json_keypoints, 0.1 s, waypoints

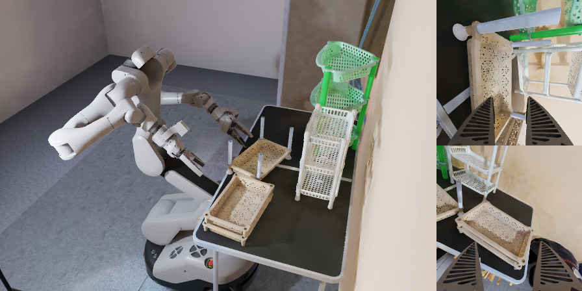R 372 -266 246, 78 1 -63, 30 -89 36, 119. L 443 191 119, 86 -33 -38, 37 -11 92, 67. Camera 886 -1462 1253, -28 77 -56, 94 34 0
{"right": {"points": [279.1, -266.9, 321.2, 351.7, -204.2, 221.1, 393.2, -327.2, 270.6]}, "left": {"points": [339.7, 230.8, 165.5, 459.1, 185.9, 159.6, 427.1, 195.9, 79.2]}}

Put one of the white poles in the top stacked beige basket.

{"right": {"points": [279.1, -266.9, 321.2, 351.8, -204.3, 221.2, 393.2, -327.2, 270.6]}, "left": {"points": [339.1, 230.5, 150.9, 450.8, 188.3, 125.4, 434.8, 193.7, 84.7]}}
